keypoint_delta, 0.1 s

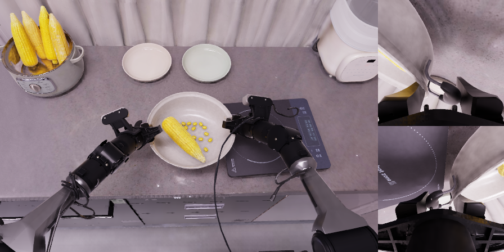R 167 724 411, -33 73 60, -94 -33 -10, 48. L -121 720 374, 20 71 67, -90 41 -16, 46. Camera 847, 2 88 48, 100 -2 0

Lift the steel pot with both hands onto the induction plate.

R533489501460477505540504515 L533479508549463525469500506
